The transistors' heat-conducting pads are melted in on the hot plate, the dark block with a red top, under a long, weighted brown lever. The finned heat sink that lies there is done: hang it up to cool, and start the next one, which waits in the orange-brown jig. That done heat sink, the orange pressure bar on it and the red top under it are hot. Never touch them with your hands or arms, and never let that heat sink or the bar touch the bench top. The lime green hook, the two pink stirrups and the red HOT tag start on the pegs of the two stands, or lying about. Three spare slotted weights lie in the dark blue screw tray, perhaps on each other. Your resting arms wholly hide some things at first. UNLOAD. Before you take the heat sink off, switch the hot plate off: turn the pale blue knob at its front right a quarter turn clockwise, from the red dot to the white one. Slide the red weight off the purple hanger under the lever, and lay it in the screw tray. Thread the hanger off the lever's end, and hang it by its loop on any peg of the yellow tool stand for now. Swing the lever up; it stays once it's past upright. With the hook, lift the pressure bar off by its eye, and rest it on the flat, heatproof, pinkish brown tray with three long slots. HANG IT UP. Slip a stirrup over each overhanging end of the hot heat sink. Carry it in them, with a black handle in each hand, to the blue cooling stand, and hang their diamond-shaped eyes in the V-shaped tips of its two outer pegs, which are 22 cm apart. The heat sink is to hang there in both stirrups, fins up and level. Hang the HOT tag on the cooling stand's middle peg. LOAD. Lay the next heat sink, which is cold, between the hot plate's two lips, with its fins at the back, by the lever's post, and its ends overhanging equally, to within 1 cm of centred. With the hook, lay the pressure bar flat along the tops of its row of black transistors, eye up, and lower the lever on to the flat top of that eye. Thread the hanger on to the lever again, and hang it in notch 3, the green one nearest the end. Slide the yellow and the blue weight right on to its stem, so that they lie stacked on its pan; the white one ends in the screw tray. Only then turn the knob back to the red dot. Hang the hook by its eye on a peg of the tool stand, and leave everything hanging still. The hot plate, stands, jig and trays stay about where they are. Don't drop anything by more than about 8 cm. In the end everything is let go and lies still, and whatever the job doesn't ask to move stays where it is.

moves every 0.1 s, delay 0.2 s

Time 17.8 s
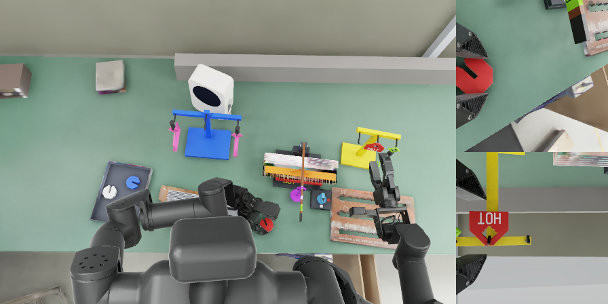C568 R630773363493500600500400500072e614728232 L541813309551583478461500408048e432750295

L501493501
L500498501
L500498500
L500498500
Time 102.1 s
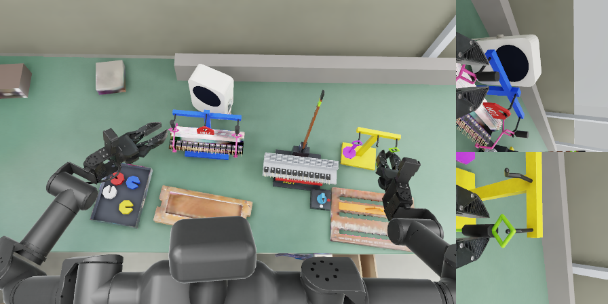C568 R645785368519547586598500479022e626695255 L451763379574520564566498425031e376732258

R500500500500500500484
R500499500500500500484
R500494499
R500490498
R499489494
R498490491
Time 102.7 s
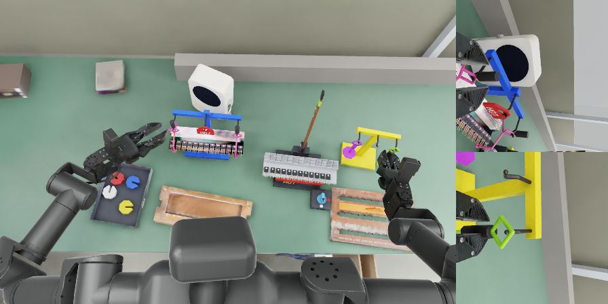C568 R645785368518548586598500479017e626694254 L451763379574520564566498425031e376732258

R497494485
R497498480
R498501485
R500501494
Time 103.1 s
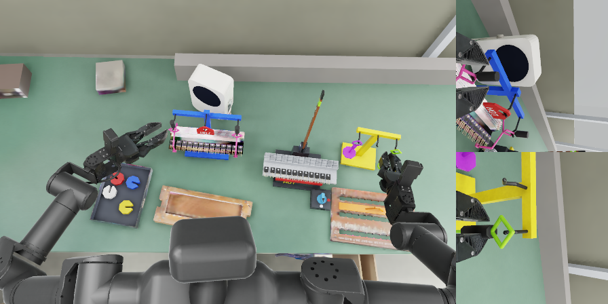C568 R643781364518547587598500480017e626691250 L451763379574520564566498425031e376732258

hold
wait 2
R502500489
R505500479500499500490
R510502460498498500490
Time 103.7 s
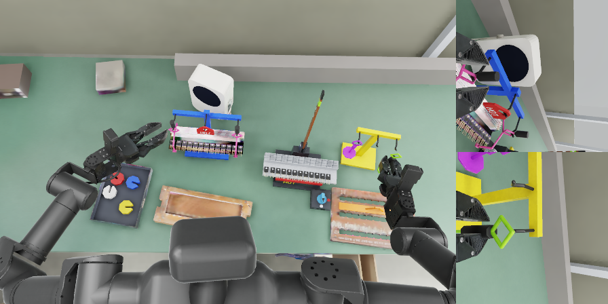C568 R643781361518547586598500479017e626689248 L451763379574520564566498425031e376732258

R513501447498497500490
R514503441498498500490
R511505442498498500490
R503506449498497501490
